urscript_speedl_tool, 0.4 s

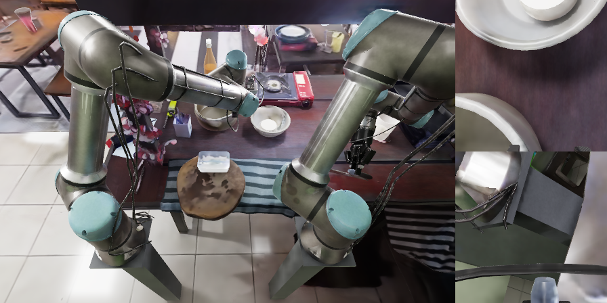R 494 766 519, -26 50 -83, -26 79 56, 20. L 29 737 833, -1 97 23, 4 23 -97, 42. Camera 901, 0 78 63, 100 0 0

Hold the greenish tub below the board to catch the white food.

speedl(in_tool([0.000, 0.000, 0.000, 0.00, 0.00, 0.00]), a=5) # right
rq_move(255) # right
speedl(in_tool([-0.098, -0.019, 0.011, -0.09, 0.00, -0.02]), a=5) # left
rq_move(133) # left
